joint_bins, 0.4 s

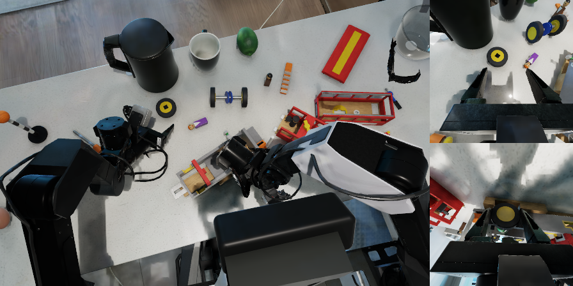R joints 48 127 -66 6 -24 -159, 294 -65 52, 28 0 -96, -36 93 -11, 59. L joints -14 130 -47 -61 -17 13, 460 154 67, 65 -51 -56, -57 -82 8, 75. Camera 169 52 816, 26 -5 -96, -18 -98 0

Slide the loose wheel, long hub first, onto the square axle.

128 128 128 128 128 128 46 133 137 126 112 123 139 203
